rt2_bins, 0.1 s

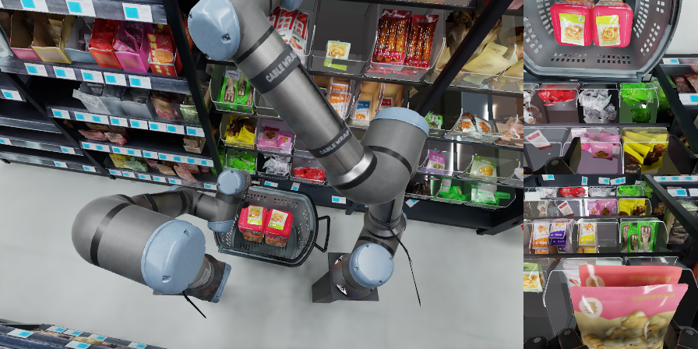R 513 57 1321, 54 -7 -84, 14 99 1, 73. L 343 84 754, 47 -7 -88, 14 99 -1, 87. Camera -171 -4 1775, 47 2 -88, 3 -100 -1

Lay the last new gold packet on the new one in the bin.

0 144 141 110 128 127 128 46 128 128 128 128 128 128 1
